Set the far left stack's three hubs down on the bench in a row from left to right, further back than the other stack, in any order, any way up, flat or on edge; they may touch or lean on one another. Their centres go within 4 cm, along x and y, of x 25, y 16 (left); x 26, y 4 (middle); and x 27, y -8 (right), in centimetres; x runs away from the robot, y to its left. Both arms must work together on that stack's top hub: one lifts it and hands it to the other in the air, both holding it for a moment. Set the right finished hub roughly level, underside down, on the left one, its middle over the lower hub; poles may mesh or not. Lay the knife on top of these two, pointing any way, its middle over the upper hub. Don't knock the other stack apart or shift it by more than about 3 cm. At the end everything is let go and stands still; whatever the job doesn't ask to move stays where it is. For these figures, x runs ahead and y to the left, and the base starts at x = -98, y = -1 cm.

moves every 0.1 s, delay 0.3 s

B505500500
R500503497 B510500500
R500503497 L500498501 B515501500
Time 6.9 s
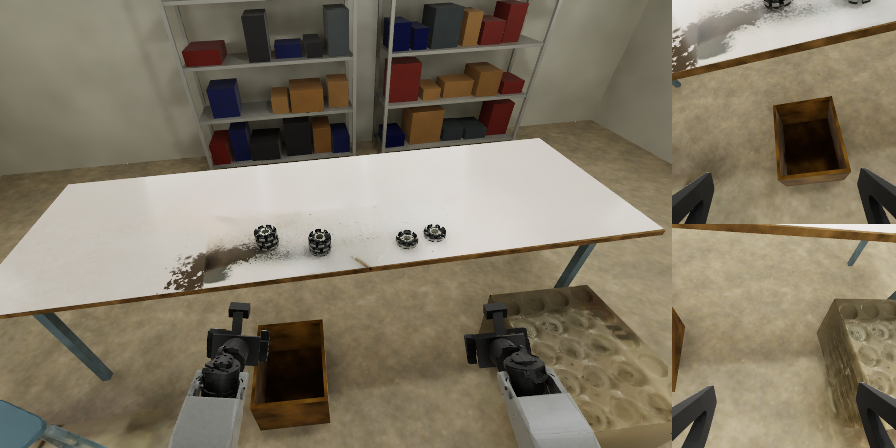C540 R591686362510563577599483500089e581654212 L441681365491558581599516500089e450653213 E500542

R500503498 B518501500
B519501500
B520501500
B520501500
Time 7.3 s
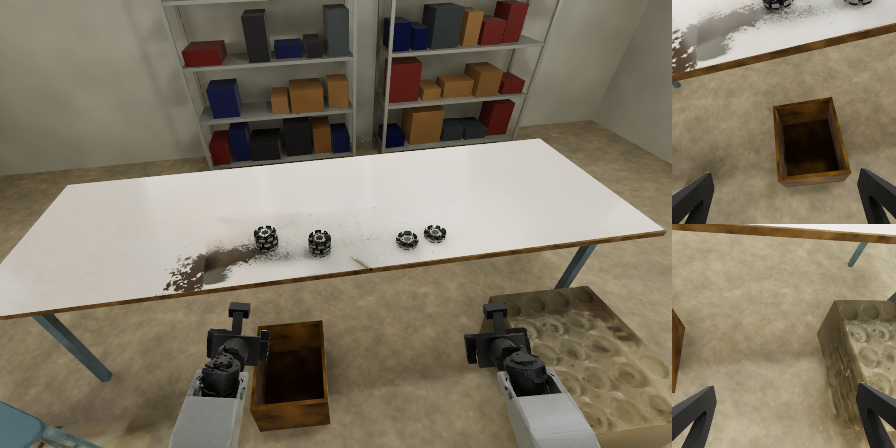C540 R592689366510562578599483501089e584657215 L442684368490558580599516500089e453657215 E500542

B520501500
B520501500
B520501500
B519502500
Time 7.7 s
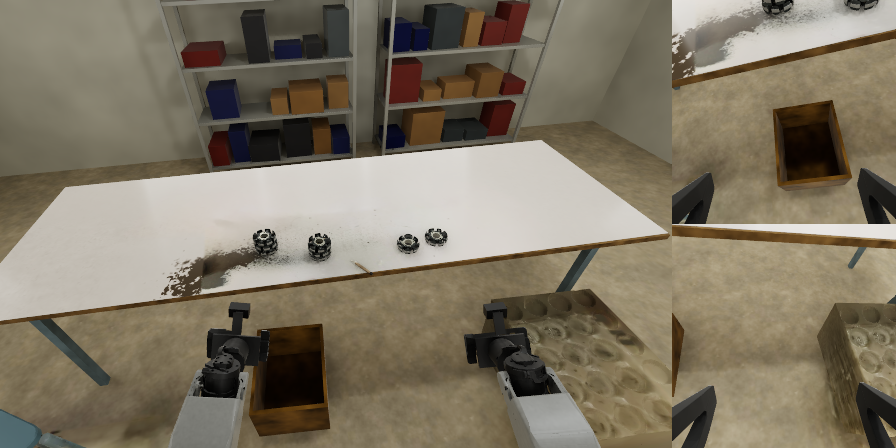C540 R588683363510562577599483500089e578650213 L438678366491558581599516500089e447650214 E500542

B519502500
B519502500
B520502500
B520501500
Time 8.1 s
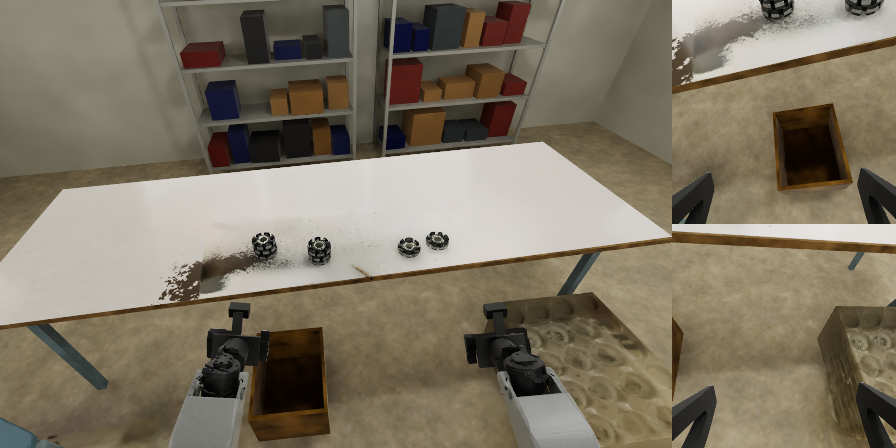C540 R587688363509562578599483502089e579655212 L437683364490558580599516501089e448655212 E500542

B520501500
B520501500
B520501500
B520502500
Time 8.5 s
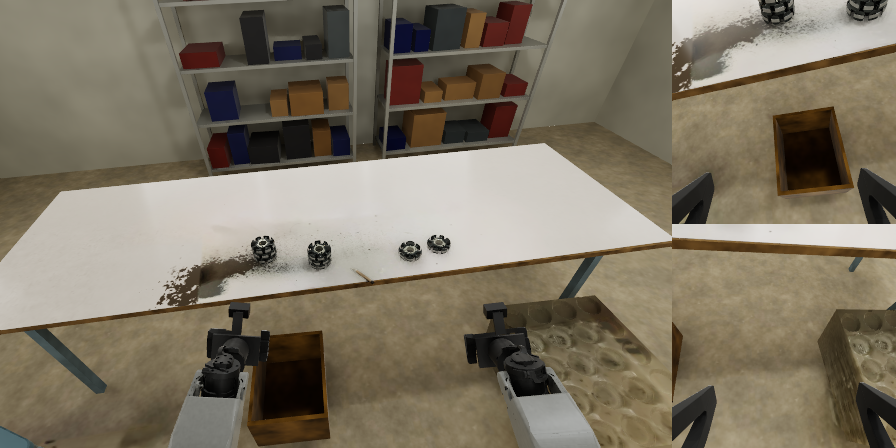C541 R588689361510562577599483501089e579656211 L438683364490559581599516500089e448656211 E500542

B520502500
B519502500
B519502500
B519501500
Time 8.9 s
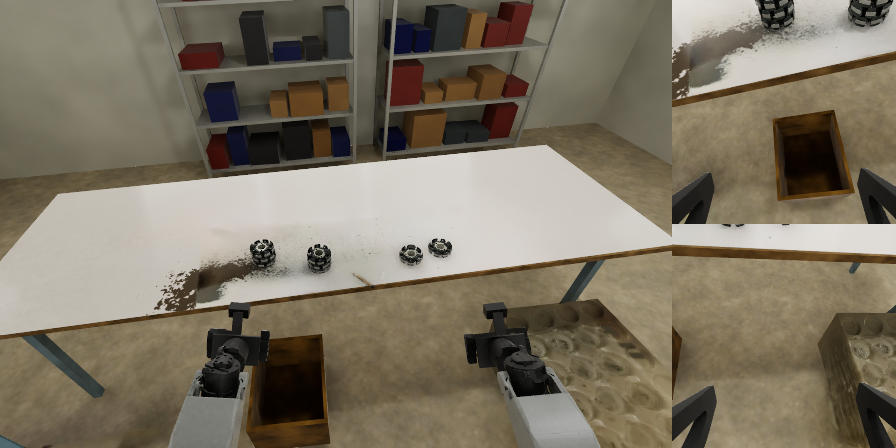C540 R591684361510562577599483501089e582652210 L441679363490559581599516500089e451651211 E500542

B519501500
B520501500
B520502500
B520502500
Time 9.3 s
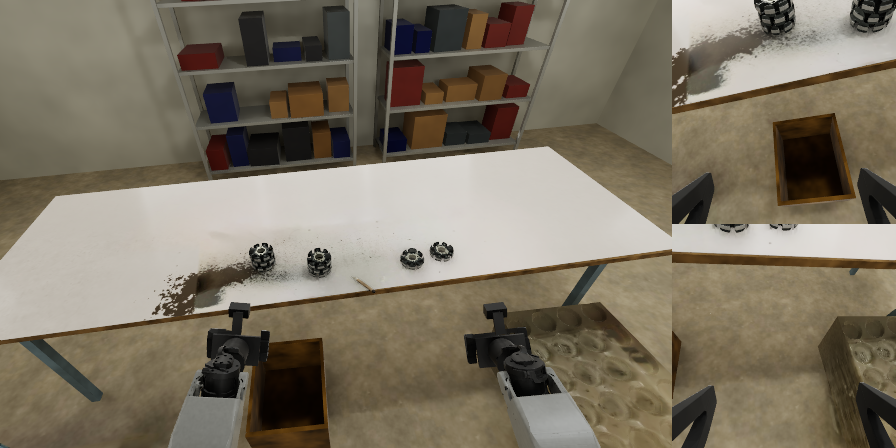C540 R592685365509562578599483502089e586653215 L442680365489559580599516502089e455653213 E500542

B520502500
B520502500
B520501500
B520501500
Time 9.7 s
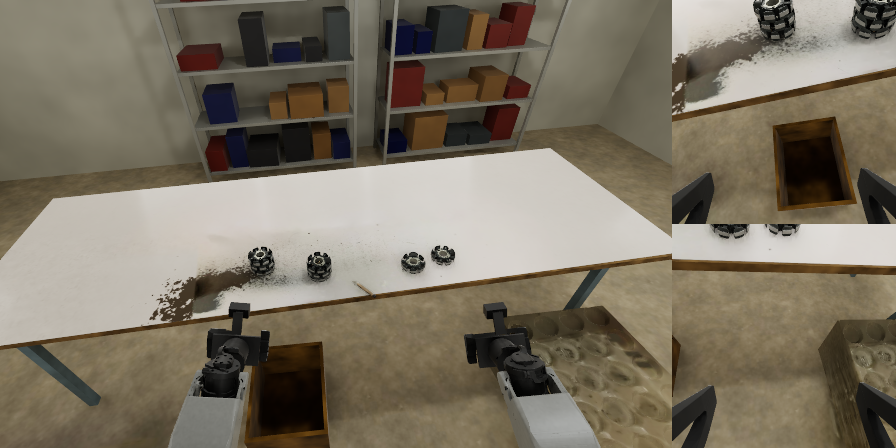C541 R589689362509562578599483501089e580656211 L439684363490559580599516501089e450656211 E500542

B519501500
B519501500
B519502500
B520502500
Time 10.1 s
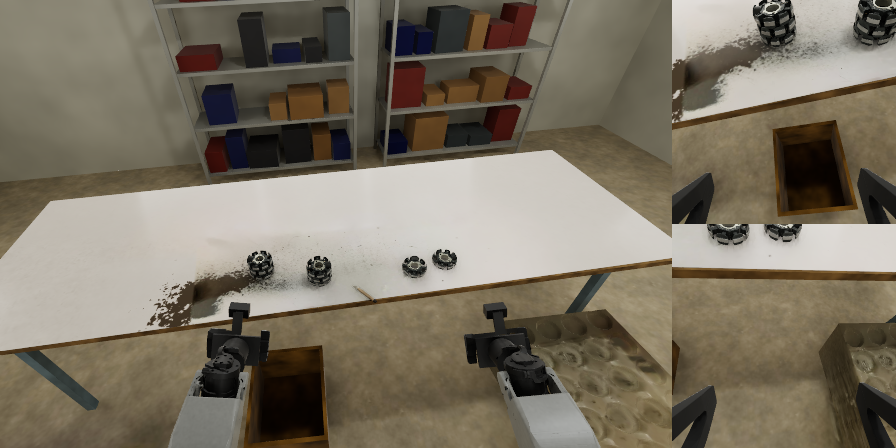C541 R586688362510562578599483501089e578656212 L436683364490559580599516500089e447656212 E500542

B520502500
B520502500
B520501500
B520501500
